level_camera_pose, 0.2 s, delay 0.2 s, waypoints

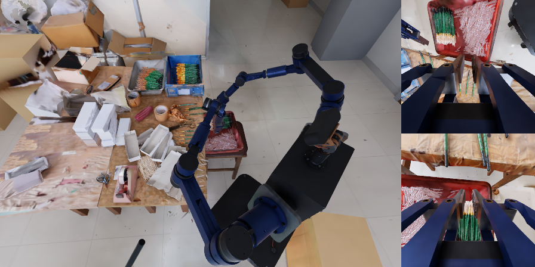R 78 1085 1034, -53 85 3, -8 -8 99, 13. L 84 981 767, -4 93 37, 13 37 -92, 13. Camera 1077, -1 80 60, 100 1 0
R520771509447585503492492599013 L521745442496593537513537408013

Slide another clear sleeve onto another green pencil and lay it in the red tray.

R513752497447585493486500599014 L521745442496593536514537408015
